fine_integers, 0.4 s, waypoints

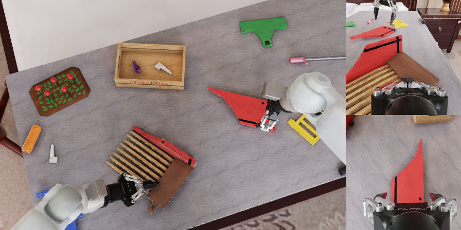R 556 -350 146, 25 20 -95, 88 -46 13, 100. L 418 -3 118, 6 -85 -53, -100 -7 -1, 0. Camera 164 15 1458, 32 -8 -95, -25 -97 0
55591,-35037,14606,-26042,-16023,-4966,10021,41842,-290,11811,16664,-15624,9377,0

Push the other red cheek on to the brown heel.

56271,-34691,12344,-26054,-16022,-4990,10093,41452,-217,11124,16758,-15635,9170,0
